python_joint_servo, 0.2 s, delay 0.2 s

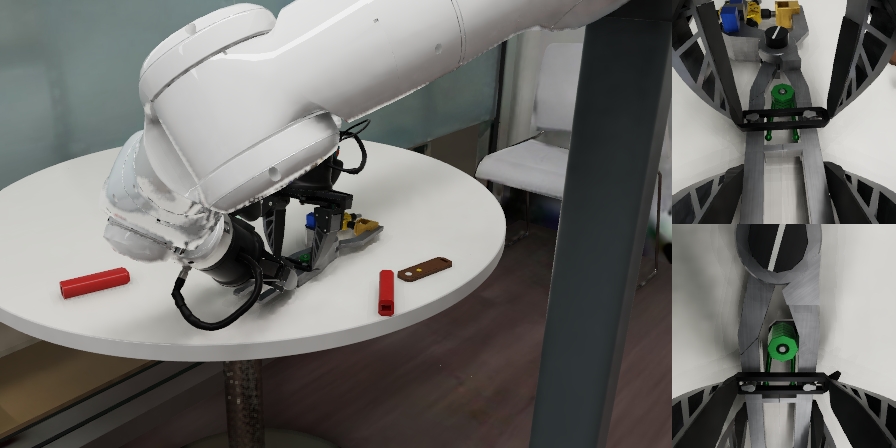R joints 9 -87 -47 -82 -99 -28 -21, 385 68 33, -2 25 -97, -100 -4 1, 64. L joints 40 -37 -6 -79 -37 -7 -49, 384 115 17, 0 -77 -64, -100 0 0, 49. Camera -180 770 465, 53 -75 -39, -82 -58 0
right.servo_j([0.158, -1.518, -0.818, -1.439, -1.725, -0.494, -0.372])
right.gripper.move(0.064)
left.servo_j([0.702, -0.640, -0.108, -1.374, -0.640, -0.116, -0.855])
left.gripper.move(0.049)

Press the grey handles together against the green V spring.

right.servo_j([0.157, -1.518, -0.819, -1.439, -1.725, -0.494, -0.368])
right.gripper.move(0.076)
left.gripper.move(0.005)
